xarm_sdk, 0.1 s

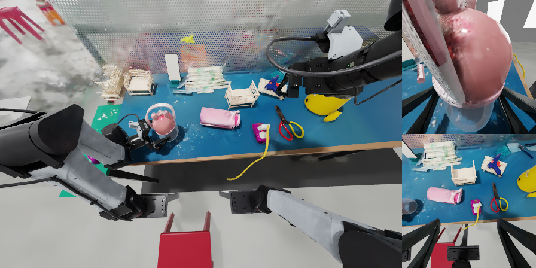R 280 -272 324, 49 0 -87, -1 -100 0, 98. L 305 156 67, 49 -87 -10, -87 -49 0, 98. Camera 52 -4 554, 42 -3 -91, -4 -100 1
right.set_servo_cartesian([280.0, -272.3, 324.2, -180.0, -29.5, -0.4])
right.set_gripper_position(850)
left.set_servo_cartesian([304.6, 155.9, 67.1, 178.7, -84.1, -59.2])
left.set_gripper_position(844)

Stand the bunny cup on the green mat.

left.set_servo_cartesian([307.5, 155.6, 65.3, 175.8, -83.8, -55.8])
left.set_gripper_position(848)
